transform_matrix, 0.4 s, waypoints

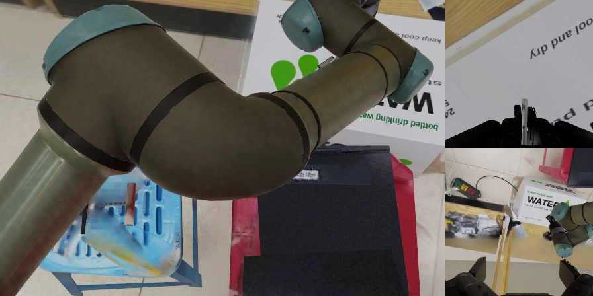R 377 -363 872, 50 0 -87, -2 100 -1, 88. L 675 -146 248, -1 0 -100, -67 -74 0, 10. Camera 146 -8 1285, 30 9 -95, 2 -100 -9
right matrix: -0.866 -0.017 0.499 0.377 -0.020 1.000 -0.001 -0.363 -0.499 -0.011 -0.866 0.872; gripper: 0.088
left matrix: 0.741 -0.672 -0.006 0.675 -0.672 -0.741 0.000 -0.146 -0.004 0.004 -1.000 0.248; gripper: 0.010

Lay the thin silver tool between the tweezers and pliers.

left matrix: 0.741 -0.672 -0.006 0.674 -0.672 -0.741 0.000 -0.145 -0.004 0.004 -1.000 0.259; gripper: 0.000
